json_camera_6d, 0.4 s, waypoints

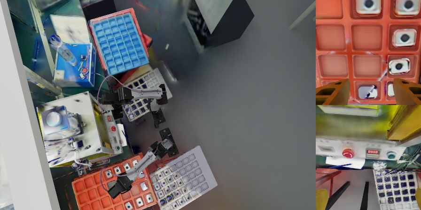R -285 34 1338, -42 40 81, -39 -89 23, 94. L -217 485 1351, -18 29 94, -38 -90 21, 47. Camera 1615, 0 -25 -97
{"right": {"position": [-0.285, 0.034, 1.338], "rotation": [-0.817, 0.219, -0.534, -0.391, -0.890, 0.233], "gripper": 0.094}, "left": {"position": [-0.217, 0.485, 1.351], "rotation": [-0.905, 0.323, -0.277, -0.384, -0.900, 0.207], "gripper": 0.047}}

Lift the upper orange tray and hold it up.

{"right": {"position": [-0.285, 0.034, 1.338], "rotation": [-0.817, 0.219, -0.534, -0.391, -0.890, 0.233], "gripper": 0.094}, "left": {"position": [-0.242, 0.562, 1.413], "rotation": [-0.927, 0.327, -0.185, -0.363, -0.906, 0.217], "gripper": 0.045}}
